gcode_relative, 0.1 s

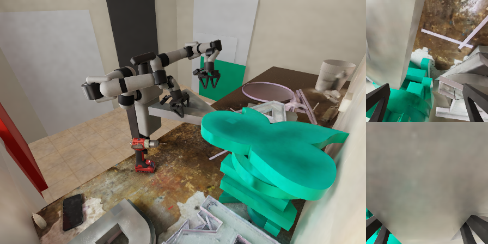R 336 -72 310, 35 15 -93, -24 97 7, 74. L 376 132 391, 27 -29 -92, 18 95 -25, 86. Camera 793 -752 804, -47 68 -56, 83 56 0

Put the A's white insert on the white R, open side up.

T1 G91 G1 X0.9 Y-14.8 Z-2.4 A-0.1 B0.0 C-1.8 S32.9
T2 G91 G1 X10.2 Y7.9 Z1.1 A-0.3 B0.4 C2.5 S86.6
